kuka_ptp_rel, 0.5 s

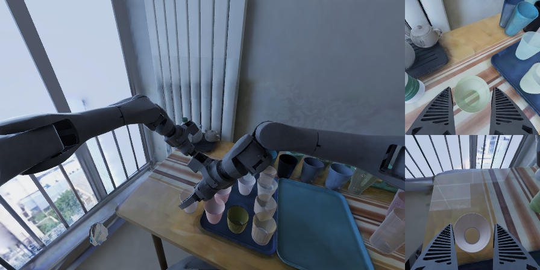R joints -5 -45 -78 -124 96 -56 -30, 305 78 68, 30 49 -82, 86 -50 1, 89. L joints -4 37 79 -77 -56 50 -26, 535 44 70, 33 -47 -82, -82 -57 0, 90. Base. Camera -118 26 580, 87 1 -50, 0 -100 0

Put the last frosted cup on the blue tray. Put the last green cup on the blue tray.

R: PTP_REL {A1 -0.01, A2 -0.06, A3 0.00, A4 0.03, A5 0.35, A6 0.05, A7 0.21}
R: GRIP(75.1)
L: PTP_REL {A1 0.03, A2 0.00, A3 0.01, A4 0.00, A5 0.00, A6 -0.15, A7 0.00}
L: GRIP(68.9)
